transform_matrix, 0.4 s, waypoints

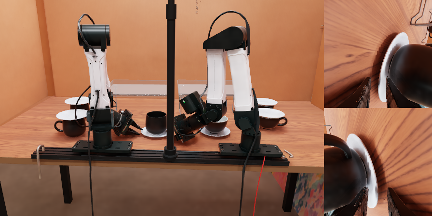R 167 20 19, 53 63 -57, -37 -43 -82, 22. L 194 153 20, 37 -74 -57, 21 -53 82, 22. Camera -806 8 443, 95 5 -31, 5 -100 0
right matrix: 0.762 -0.371 0.531 0.167 -0.648 -0.434 0.626 0.020 -0.002 -0.821 -0.571 0.019; gripper: 0.022
left matrix: 0.906 0.212 0.367 0.194 0.422 -0.528 -0.737 0.153 0.038 0.822 -0.568 0.020; gripper: 0.022

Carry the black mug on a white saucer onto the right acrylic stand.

right matrix: 0.774 -0.378 0.507 0.172 -0.633 -0.463 0.621 0.031 0.000 -0.801 -0.598 0.014; gripper: 0.014
left matrix: 0.899 0.272 0.343 0.188 0.437 -0.526 -0.730 0.140 -0.018 0.806 -0.591 0.015; gripper: 0.014
